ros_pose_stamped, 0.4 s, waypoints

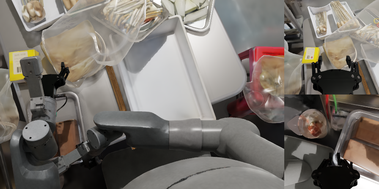R 196 244 33, -19 48 -86, 96 28 -5, 14. L 464 230 232, 82 -10 -57, -14 -99 -3, 69. Camera 175 42 1088, 17 -5 -98, -29 -96 0
right_pose: {position: {x: 0.1964, y: 0.2445, z: 0.0329}, orientation: {x: -0.585, y: -0.765, z: -0.141, w: 0.229}}
right_gripper: {position: 0.0143}
left_pose: {position: {x: 0.4643, y: 0.2299, z: 0.2317}, orientation: {x: 0.883, y: -0.070, z: 0.464, w: 0.020}}
left_gripper: {position: 0.0694}

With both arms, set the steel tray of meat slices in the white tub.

right_pose: {position: {x: 0.1961, y: 0.2399, z: 0.0319}, orientation: {x: -0.588, y: -0.764, z: -0.138, w: 0.229}}
right_gripper: {position: 0.0000}
left_pose: {position: {x: 0.4618, y: 0.2319, z: 0.2273}, orientation: {x: 0.885, y: -0.072, z: 0.460, w: 0.017}}
